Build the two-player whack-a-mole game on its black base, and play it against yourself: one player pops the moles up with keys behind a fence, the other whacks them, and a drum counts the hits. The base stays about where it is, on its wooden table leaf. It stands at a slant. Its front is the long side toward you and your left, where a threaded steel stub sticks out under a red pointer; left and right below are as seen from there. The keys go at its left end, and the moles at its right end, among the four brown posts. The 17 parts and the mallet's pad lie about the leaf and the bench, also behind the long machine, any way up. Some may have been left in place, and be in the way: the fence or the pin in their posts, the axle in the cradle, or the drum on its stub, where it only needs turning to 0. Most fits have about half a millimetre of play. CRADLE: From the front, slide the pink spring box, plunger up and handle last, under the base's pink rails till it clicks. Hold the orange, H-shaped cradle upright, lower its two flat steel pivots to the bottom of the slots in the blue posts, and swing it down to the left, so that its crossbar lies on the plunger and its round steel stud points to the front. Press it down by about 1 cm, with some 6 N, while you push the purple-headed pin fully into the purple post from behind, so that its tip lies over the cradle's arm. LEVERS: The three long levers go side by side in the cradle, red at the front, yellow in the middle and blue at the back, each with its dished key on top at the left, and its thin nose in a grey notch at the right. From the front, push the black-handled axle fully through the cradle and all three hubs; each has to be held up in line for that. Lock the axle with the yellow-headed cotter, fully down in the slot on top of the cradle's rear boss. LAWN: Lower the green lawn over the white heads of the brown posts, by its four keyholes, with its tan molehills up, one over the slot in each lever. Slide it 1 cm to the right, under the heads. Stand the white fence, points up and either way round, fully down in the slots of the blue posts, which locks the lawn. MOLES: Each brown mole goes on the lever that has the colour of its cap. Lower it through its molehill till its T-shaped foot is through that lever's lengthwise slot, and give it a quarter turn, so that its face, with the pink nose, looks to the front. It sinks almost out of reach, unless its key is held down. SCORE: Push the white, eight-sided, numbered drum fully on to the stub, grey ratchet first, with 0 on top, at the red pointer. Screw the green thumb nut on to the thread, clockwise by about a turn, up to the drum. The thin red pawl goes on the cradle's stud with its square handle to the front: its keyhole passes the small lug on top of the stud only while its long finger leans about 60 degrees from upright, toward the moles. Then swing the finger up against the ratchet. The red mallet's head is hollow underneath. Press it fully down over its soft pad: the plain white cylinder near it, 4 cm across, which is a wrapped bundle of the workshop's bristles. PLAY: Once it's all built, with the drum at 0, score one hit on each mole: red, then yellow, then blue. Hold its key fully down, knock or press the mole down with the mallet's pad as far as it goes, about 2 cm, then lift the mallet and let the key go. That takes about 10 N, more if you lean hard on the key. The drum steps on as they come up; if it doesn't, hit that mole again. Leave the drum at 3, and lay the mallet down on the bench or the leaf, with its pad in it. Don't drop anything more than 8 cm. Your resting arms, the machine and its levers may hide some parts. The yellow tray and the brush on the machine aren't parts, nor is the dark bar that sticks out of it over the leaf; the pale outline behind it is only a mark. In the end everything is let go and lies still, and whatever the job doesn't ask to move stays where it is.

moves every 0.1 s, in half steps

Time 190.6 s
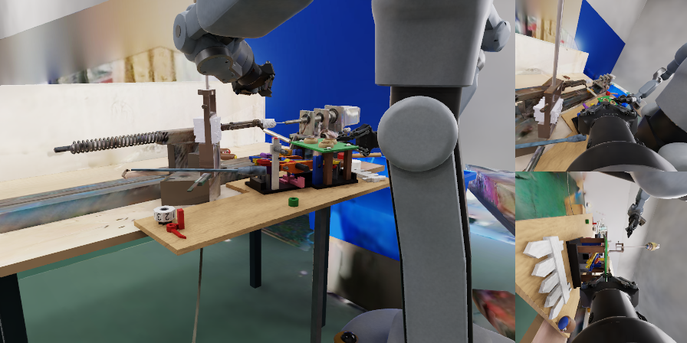C514 R548547524403505478494400501005e668469562 L503508480534536587590461481000e524455342

R500504500
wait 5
R505502501
R512500505
R512500505
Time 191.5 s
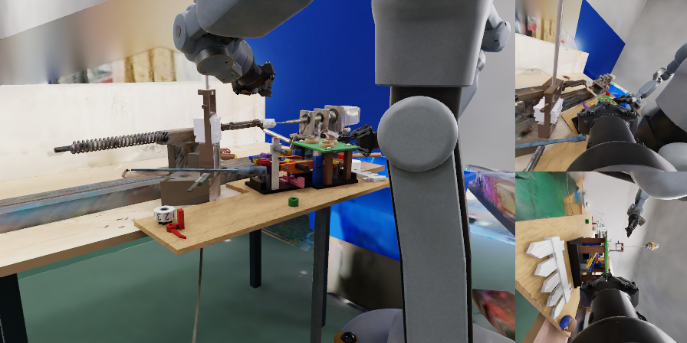C514 R548548524403505478494400501005e668469561 L503508480534536587590461481000e524455342

R512500505
R513500506
R511500507
R507500505
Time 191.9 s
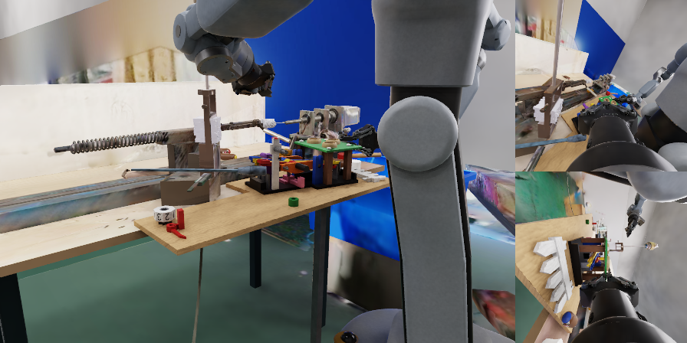C514 R550548525402505478494400501005e668468562 L503508480534536587590461481000e524455342

R504500502
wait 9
R503500501501500497514
R503500501501500497513
R500498500500500500511
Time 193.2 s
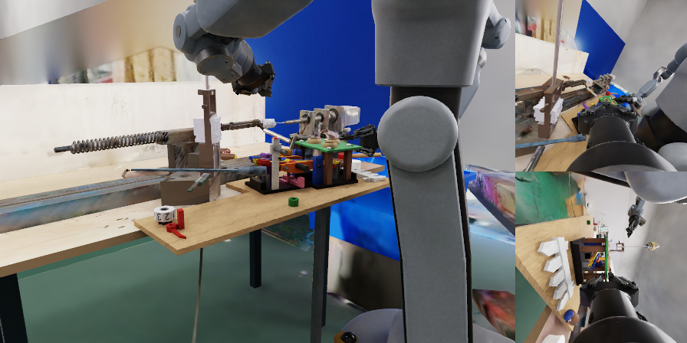C514 R551548525403507478493400501015e668467563 L503508480534536587590461481000e524455342

R496496500
R496496500
R496496500
R496496500
R496496500 L500504500494508510500
R496496500 L502508499489518520500
